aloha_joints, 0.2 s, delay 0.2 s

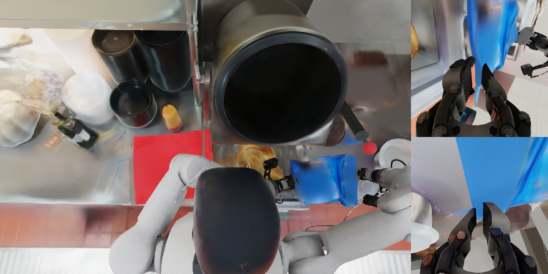R joints -116 43 48 -80 -126 35 -20, 316 -628 118, 29 10 -95, 16 97 15, 9. L joints 171 117 -142 -79 -108 -9 28, 276 -343 115, 30 -81 -51, 8 -51 86, 9. Camera 74 49 1256, 33 0 -94, 2 -100 1
[2.983, 2.048, -2.478, -1.383, -1.893, -0.164, 0.489, 0.07, -2.026, 0.749, 0.838, -1.399, -2.201, 0.618, -0.351, 0.07]

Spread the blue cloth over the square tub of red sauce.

[3.058, 2.050, -2.488, -1.327, -1.826, -0.137, 0.489, 0.00, -2.058, 0.726, 0.858, -1.363, -2.210, 0.616, -0.347, 0.00]
